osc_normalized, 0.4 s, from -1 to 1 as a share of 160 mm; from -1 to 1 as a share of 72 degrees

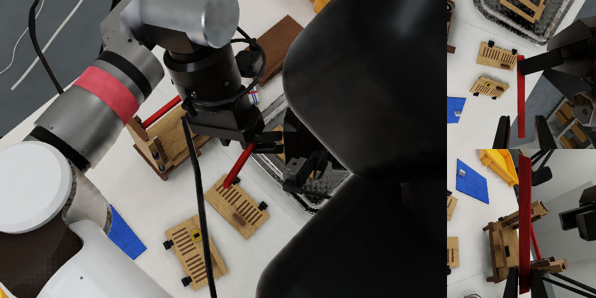R 243 -62 207, 78 58 -24, 46 -27 85, 10. L 261 -23 274, -35 -13 -93, -83 -42 37, 24. Camera 106 162 884, 24 -24 -94, -71 -71 0

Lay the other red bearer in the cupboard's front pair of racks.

[0.000, 0.000, 0.000, 0.000, 0.000, 0.000, 1.00, -0.057, 0.007, -0.149, -0.001, 0.001, 0.006, -0.14]
